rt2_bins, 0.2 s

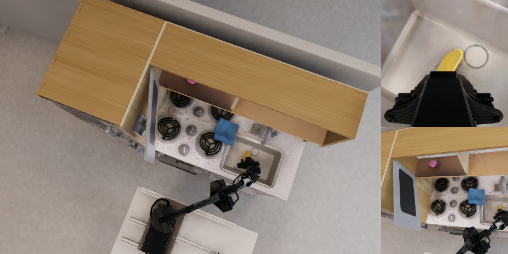R 340 -265 17, 40 20 -89, 43 -90 -1, 26. Camera 171 -56 1433, 16 6 -98, 33 -94 -1

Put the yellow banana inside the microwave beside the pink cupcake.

0 128 128 128 128 128 129 255
